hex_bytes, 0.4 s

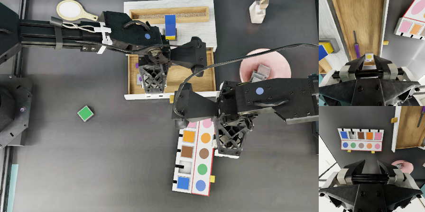R 122 677 114, -2 100 -4, 13 4 99, 41. L -42 755 263, -3 100 0, 4 0 -100, 32. Camera 804, -3 97 24, 100 4 0

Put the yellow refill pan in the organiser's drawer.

8008008008037F97F35E280B7F88957F47FE80CAF7
